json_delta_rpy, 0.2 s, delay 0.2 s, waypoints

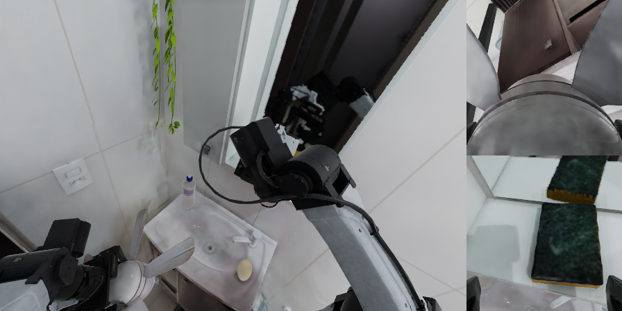R 306 -243 464, 64 -53 -55, -67 -73 -8, 89. L 256 120 187, 7 -45 -89, 100 -2 9, 93. Camera 48 23 763, 67 -42 -61, -39 -90 19

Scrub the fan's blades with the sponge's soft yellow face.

{"right": {"position": {"x": 2.4, "y": -13.2, "z": -7.2}, "rotation": {"roll": -4.8, "pitch": 3.0, "yaw": -3.0}}, "left": {"position": {"x": -3.3, "y": -1.0, "z": 4.8}, "rotation": {"roll": -0.2, "pitch": 3.3, "yaw": 2.5}, "grip": 0.76}}
